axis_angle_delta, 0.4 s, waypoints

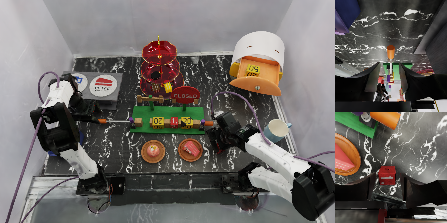R 167 -214 38, 40 15 -90, 36 -93 1, 62. L 294 344 81, -1 -11 -99, 100 -4 -1, 45. Camera -189 3 940, 51 1 -86, -1 -100 -2

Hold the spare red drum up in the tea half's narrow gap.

right position: -0.8 -0.1 -1.2; rotation: -0.12 0.76 0.64 2.3; gripper: 6.2
left position: 0.0 0.0 0.0; gripper: 4.4
